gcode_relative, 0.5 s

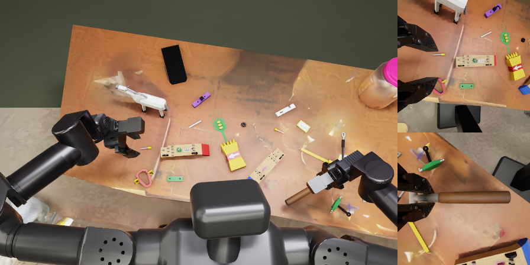R 235 -430 81, -2 -3 -100, 88 47 -3, 18. L 352 270 180, 2 -34 -94, -100 -3 -1, 54. Camera 13 58 1315, 32 -1 -95, -1 -100 1

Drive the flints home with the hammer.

T1 G91 G1 X15.9 Y2.7 Z6.6 A-2.3 B-2.3 C4.5 S0.0
T2 G91 G1 X0.0 Y0.0 Z0.0 A0.0 B0.0 C0.0 S54.6
